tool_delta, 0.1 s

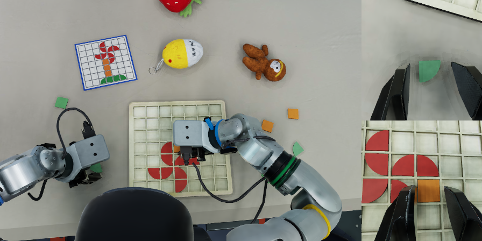R 63 829 258, -60 80 6, -5 -11 99, 32. L -119 827 208, 43 88 21, 37 4 -93, 44. Camera 850, 7 93 35, 100 -7 0

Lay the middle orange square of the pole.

R504504486497499503499 L500500500500500500499
